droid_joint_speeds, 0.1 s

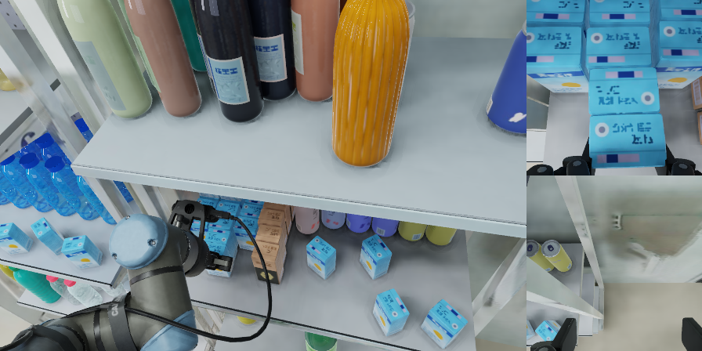R joints -74 -54 -112 -77 83 14, 377 -347 418, 48 -2 -88, -1 -100 2, 88. L joints -59 -80 -154 -16 79 30, 390 294 61, 40 -2 -91, -2 -100 1, 50. Camera 72 10 757, 61 26 -75, 25 -96 -12

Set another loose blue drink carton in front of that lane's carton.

[0.00, 0.00, 0.00, 0.00, 0.00, 0.00, 0.00, -0.02, 0.01, 0.00, -0.01, 0.01, -0.02, 0.89]
